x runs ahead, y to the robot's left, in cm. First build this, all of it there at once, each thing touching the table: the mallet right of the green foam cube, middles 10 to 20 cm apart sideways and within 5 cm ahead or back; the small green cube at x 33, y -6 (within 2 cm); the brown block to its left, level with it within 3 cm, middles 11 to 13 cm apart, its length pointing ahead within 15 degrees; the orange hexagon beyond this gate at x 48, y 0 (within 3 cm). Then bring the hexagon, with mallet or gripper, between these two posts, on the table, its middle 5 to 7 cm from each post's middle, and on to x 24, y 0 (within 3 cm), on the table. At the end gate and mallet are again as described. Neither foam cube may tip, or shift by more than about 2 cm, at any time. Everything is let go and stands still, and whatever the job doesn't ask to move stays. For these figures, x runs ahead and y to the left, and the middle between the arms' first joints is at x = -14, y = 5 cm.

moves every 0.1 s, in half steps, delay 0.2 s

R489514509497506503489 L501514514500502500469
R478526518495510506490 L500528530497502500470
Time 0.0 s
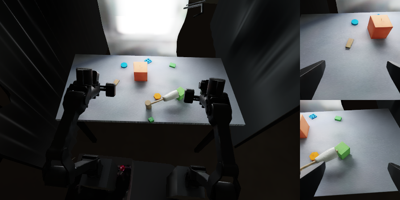C557 R567662365504566575600500494087 L445662372503563577600500497086

R460550534489524512500 L499554557493506502484
R448568545485538519500 L499572575490510502505
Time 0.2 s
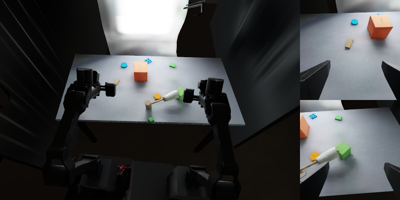C557 R565665367506567574600502491074 L445664375504564577600499496050

R438578552483552528500 L499586589489514500500
R437578553480558533500 L498588593487516502500
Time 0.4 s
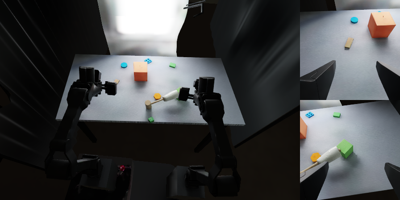C557 R559672371510572569597507478076 L445672382506567574600499493057

R436578552483560536500 L501590596483518504500
R438576552487560537500 L501588596483518504500
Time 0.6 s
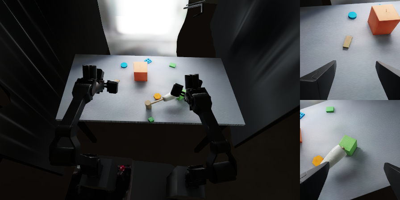C557 R554677375514576563592513464076 L445679388509569572599499489055

R437576553493558540500 L500590595483518504500
R434580554496558540500 L498592596485518505500
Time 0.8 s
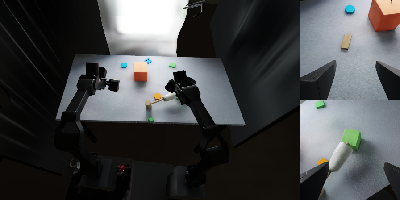C557 R545687381517583553576523440076 L445691400513575565598499482055

R441574549498546531500 L498590596485518505500
R447566543500536524500 L500588595487516505500
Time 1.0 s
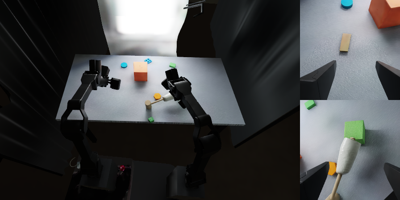C557 R540693386517585550564529428076 L445698406515578561597499477055

R463550531501520514500 L500578582490512505500
R474538522502510507500 L500570571493510505500
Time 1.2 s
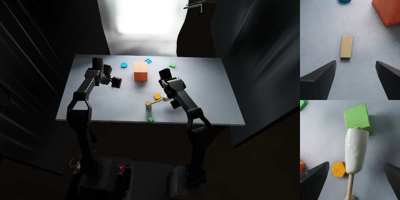C557 R533702391516588546546534418076 L444710418518582554595499470055

R488522513 L501552550496506502500
R496512504 L500540535
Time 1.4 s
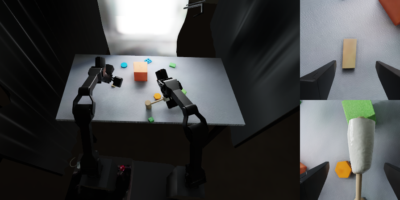C557 R530707394515588545541536416076 L444718425519584551594499467055

R500504500 L499522518
L500512508
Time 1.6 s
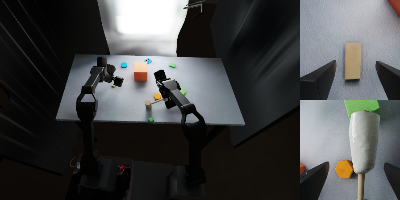C557 R529708394515588545541536416076 L444722428519584550594499465055

L503504503
hold
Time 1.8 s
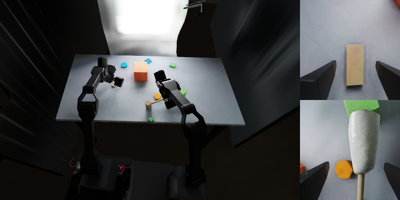C557 R529709394515588545541536416076 L444724429519584550594499465055

hold
hold
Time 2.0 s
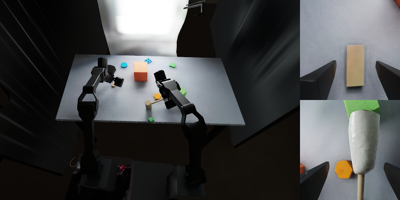C557 R529709394515588545541536416076 L444724429519584550594499465055

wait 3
R500512503 L499510501
R502526504 L499520501
R503536506 L501530499
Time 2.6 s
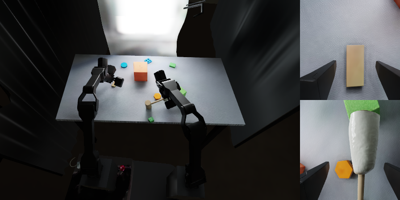C557 R529709394515588546541537416076 L444724429519584551594499465055

R504544504 L501528499501498501500
R504538504 L501520501501498501466
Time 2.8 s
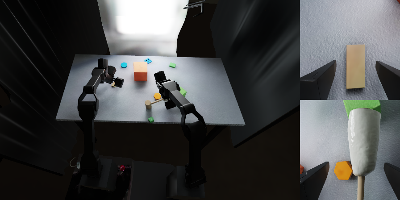C557 R530712395515588546541537416076 L444727429519584551594499465055

R500534503 L501514501499500501466
R501522501500500500460 L500504500500502500480
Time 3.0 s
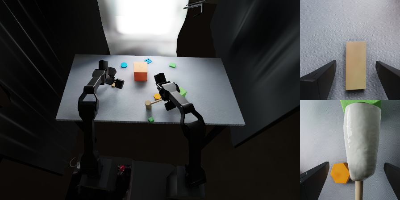C557 R530716395515588546541537416076 L444730429519584551594500466041

R501514501499500501460
R500506500499500501467
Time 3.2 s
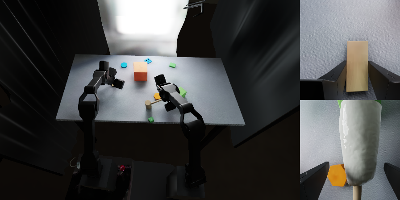C557 R530719395515588546540537416062 L444730429519584551594500466026

R500504500500500500487
R500502500500500500489 L500504500499500501506
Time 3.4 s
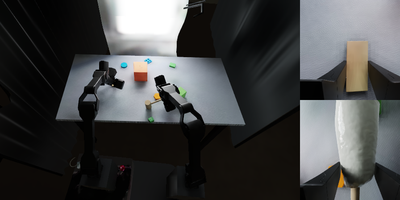C557 R530719395515588546540537416041 L444730429519584551594500466026

R500502500500500500490
R500504500500500500490 L501488499
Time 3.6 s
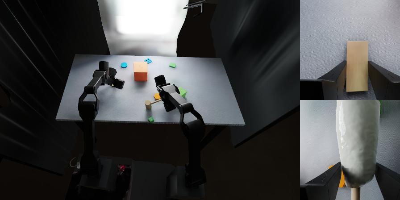C557 R530719395515588546540537416040 L444730429519584551594500466026

L500472500
R501484499 L501462499
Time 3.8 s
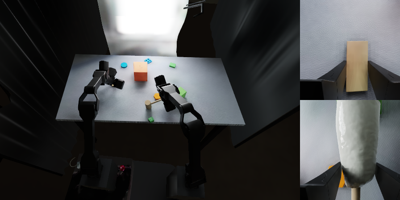C557 R530719395515588546540537416040 L444730429519584551594500466026

R501466499 L500454500
R500450500 L500466500
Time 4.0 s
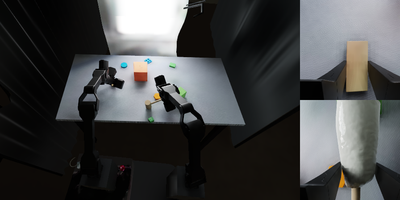C557 R530719395515588546540537416040 L444727429518584550594500466026

R499442501 L501478501
R500458500 L501490501
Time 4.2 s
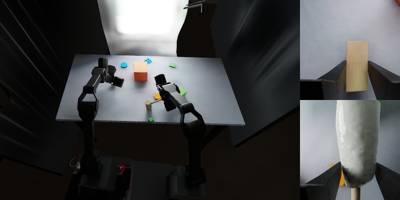C557 R530716395515588545540536416040 L444723429518584551594500466026

R499474501 L501496501
R499488501
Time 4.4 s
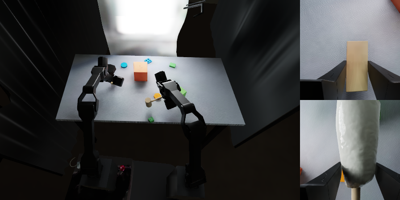C557 R530710395515588545540537416040 L444722429518584551594500466026

R499494501
hold
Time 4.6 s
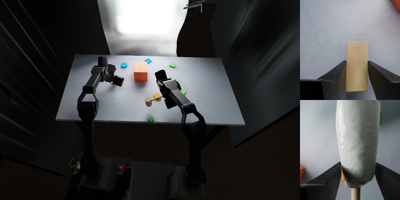C557 R530709395515588545540536416040 L444722429518584551594500466026

hold
hold
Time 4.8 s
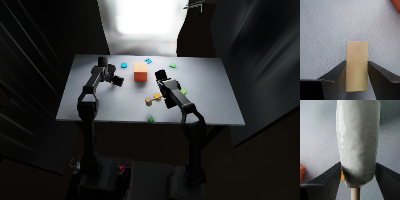C557 R530709395515588545540537416040 L444722429518584551594500466026

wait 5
R520500502 L517500491501498499500
R541500505499500501490 L533500479500496500500
R575502507496498504490 L569504460499492499500
R597500510496498507490 L591506445499486499500
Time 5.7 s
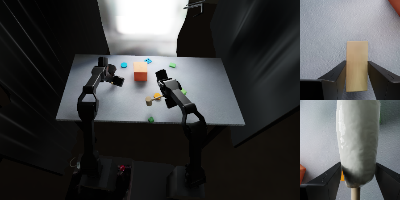C557 R532708395515588546540537416040 L446722428518584551594500466026

R612498511498496509490 L609508435500482497500
R614498512496496510490 L613506433500480497500
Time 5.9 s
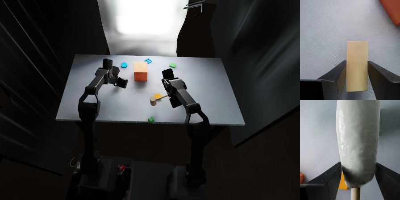C557 R543708397512589544540536416040 L456722422516584551596500471026

R614498512493496510490 L615506432500478497500
R614498512493496510490 L616506430500478497500
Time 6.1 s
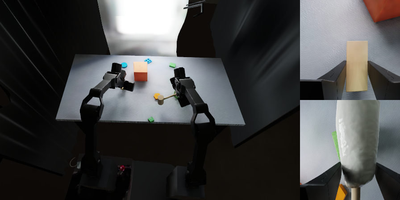C557 R552708398510589544539537416040 L465722417514584552597500476026

R614504512495496512490 L616508430499478499500
R614506515495496512490 L613510430499480499500
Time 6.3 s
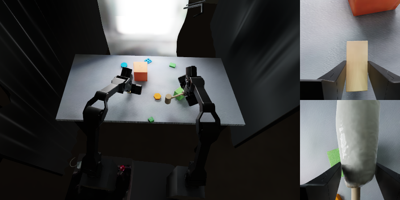C557 R566707399505591541539536415040 L480723409509584554599499485026

R610518520495496512490 L604514438500484497500
R608528521495496509490 L594520442500488497500
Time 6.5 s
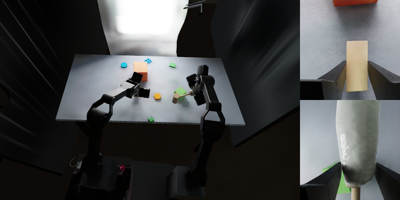C557 R578708401500592540538537415040 L491723402505584554600500492026

R587550526496496507490 L566528461499492499500
R571562530497496506490 L546532471
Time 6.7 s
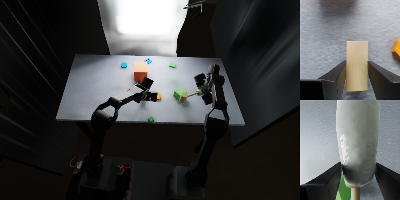C557 R589711403497592538538536415040 L501725396503584554600499497026

R539562525 L522528488
R519554520 L507524495
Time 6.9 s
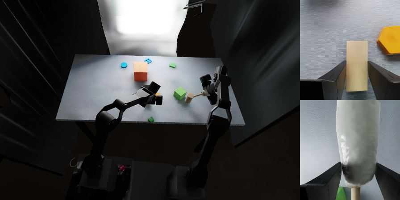C557 R597717406495593537538536415040 L506728393502584554600499498026

R505536515 L500512500500500500520
R502524510 L500506500500500500520
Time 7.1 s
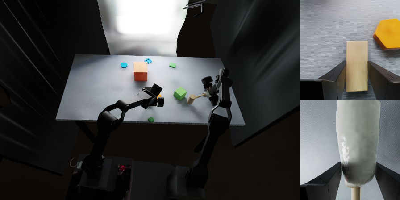C557 R599722407494593536538536415040 L507730392502584554600499498026

R500510506500500500529 L497504500499500501511
R501504501500502500529
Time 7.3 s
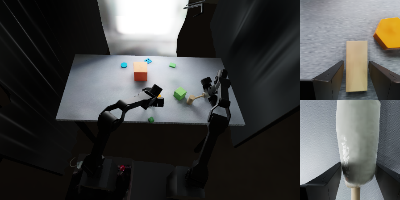C557 R599725409494593536539536415040 L507730393502584554600499498048

R500502500500500500521
hold
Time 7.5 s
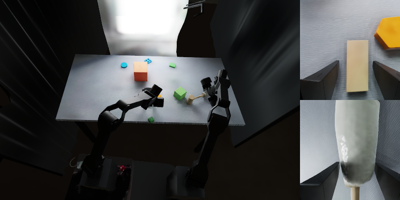C557 R599725409494593537539536415058 L507731393502584554600499498046

hold
hold
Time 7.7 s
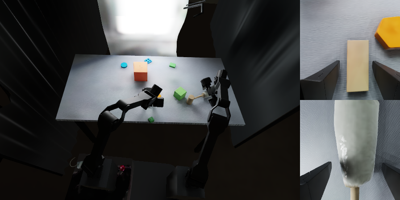C557 R599725409494593537538536415069 L507731393502584554600499498045

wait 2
R497484494 L501480499
R497466489 L501462496
R492436473500496497500 L502442474500522500507
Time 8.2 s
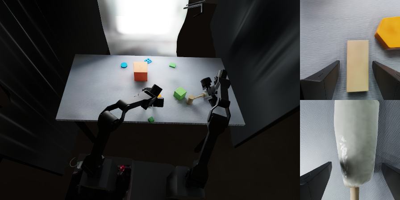C557 R599725408494593536538536415069 L507730392501584554600500498045

R487416461498492493500 L507432452501542501507
R481406444498472479500 L511452432500562503505
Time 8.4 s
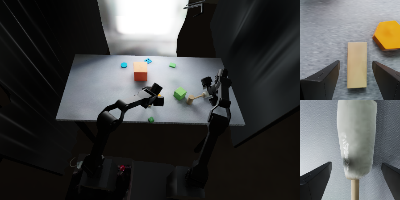C557 R598719406494593536539536415069 L506724391503584554600499495047

R479410431497456465500 L515474424501568501500
R474428425501446457500 L512494422500572503500
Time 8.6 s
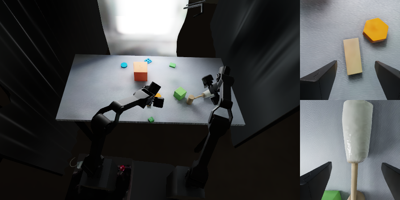C557 R597709401496593536547533418069 L508718384514584552597500474053

R473442423505446456500 L514500420500572503500
R470462418510446457500 L514504420501566501500
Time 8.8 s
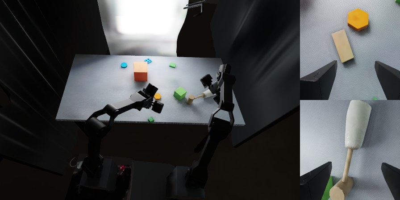C557 R595701393503593536566525429069 L509717375528584546587499450053

R465470414513444460500 L514508417501562501500
R468484416513452468500 L512512434501540501500
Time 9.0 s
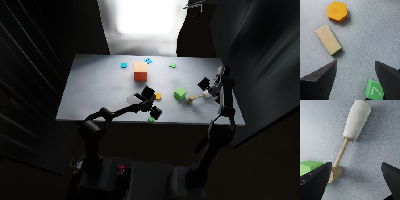C557 R593698387508592539578519440069 L509717369535584541576500435053

R471492422513462474500 L509514452500520500500
R476498440511476483500 L503512476
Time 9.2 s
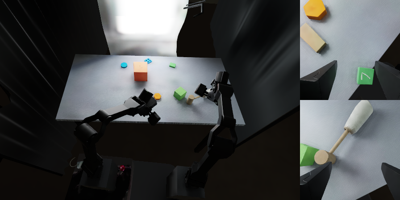C557 R590695377512588547592507462069 L510718360544584532559499419053

R481500455507484490500 L500510489
R491498475503490494500 L499506499
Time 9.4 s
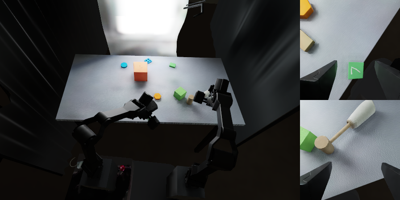C557 R588694371513585550595504469069 L510719357544584531558499419053

R494498486503494497500
R497500494
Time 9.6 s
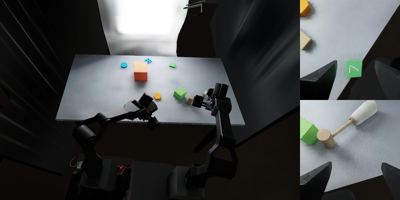C557 R586694367513584553597502474069 L510720357544584531558499419053

hold
hold
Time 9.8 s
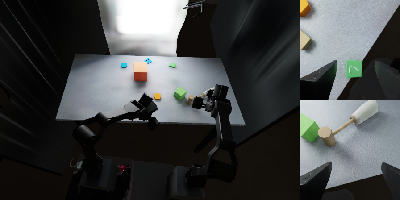C557 R586694366513583554597501475069 L510720357544584531558499419053

hold
L499512499
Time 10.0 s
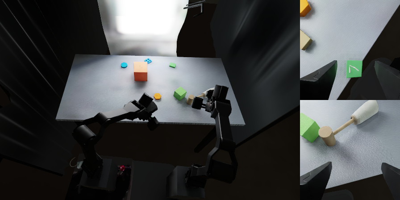C557 R586694366513583554597501475069 L510720357544584531558499419053

L497522497
L496534499
L497536500
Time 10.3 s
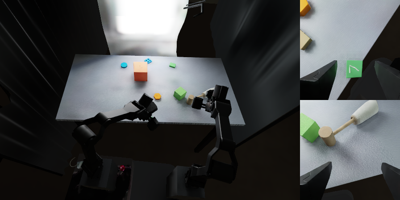C557 R586694366513583554597501475069 L510722357544584531558499419053

L497532500
L499528499
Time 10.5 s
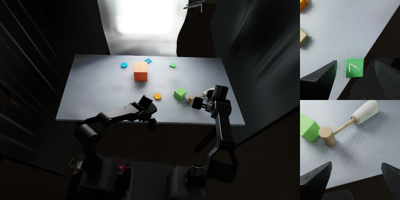C557 R586694366513583554597501475069 L509725357544584531558499419053

L499518499501500501466
L499512499500500503466
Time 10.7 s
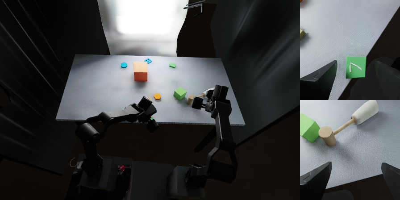C557 R586694366513583554597501475069 L509728356544584531558499419053

L500504500500500500480
hold
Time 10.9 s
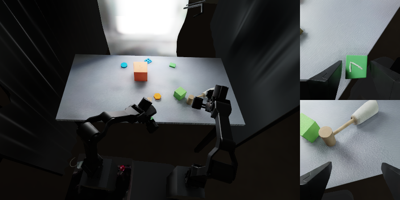C557 R586694366513583554597501475069 L509729356544584531558500419024

L497504500
L499504499499500501495
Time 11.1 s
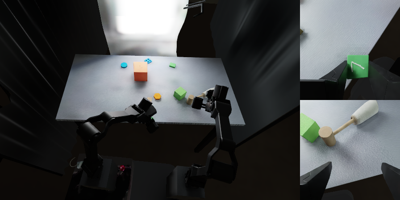C557 R586694366513583554597501475069 L509729357544584531558500419024

L499504499499500501505
hold
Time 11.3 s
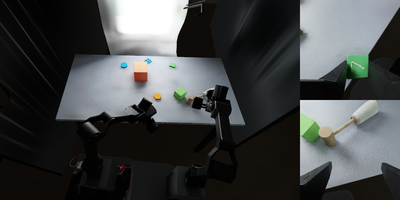C557 R586694366513583554597501475069 L509729357545584531558499419024

L499488499
L499474499
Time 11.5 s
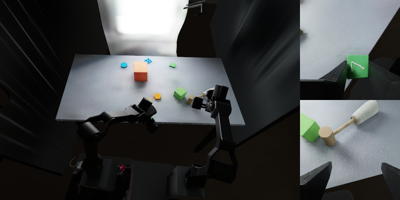C557 R586694366513583554597501475069 L509729357545584531558499419024

L500460500
L501452501
